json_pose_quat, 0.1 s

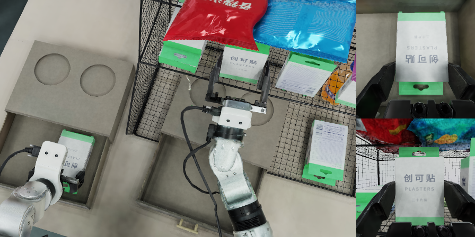R 445 0 264, 89 4 45, 6 -100 -2, 71. L 234 306 20, 59 1 -81, 1 -100 -1, 72. Camera 73 16 934, 34 9 -94, 26 -97 0
{"right": {"position": [0.445, 0.000, 0.264], "rotation": [0.030, -0.523, -0.008, -0.852], "gripper": 0.071}, "left": {"position": [0.234, 0.306, 0.020], "rotation": [0.005, -0.951, -0.003, -0.308], "gripper": 0.072}}

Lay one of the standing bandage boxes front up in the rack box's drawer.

{"right": {"gripper": 0.066}, "left": {"position": [0.233, 0.305, 0.019], "rotation": [0.002, -0.953, -0.003, -0.304], "gripper": 0.066}}
